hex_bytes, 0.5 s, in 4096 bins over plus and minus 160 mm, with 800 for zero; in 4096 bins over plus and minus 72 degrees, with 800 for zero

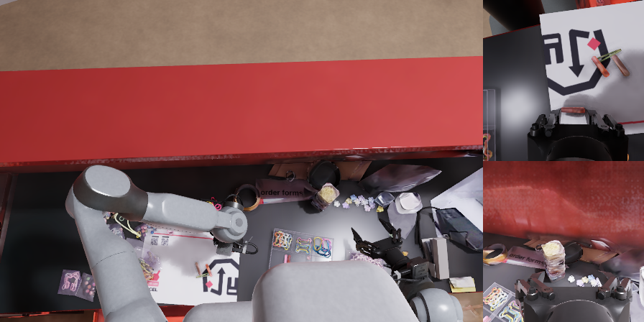R 373 1065 240, -24 59 77, 95 0 30, 89. L -39 1253 199, -3 99 -10, -98 -1 18, 43. Camera 1271, 0 92 38, 100 0 0

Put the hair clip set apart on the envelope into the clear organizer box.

80080080080080080000083E5AB60B85384F5609A8
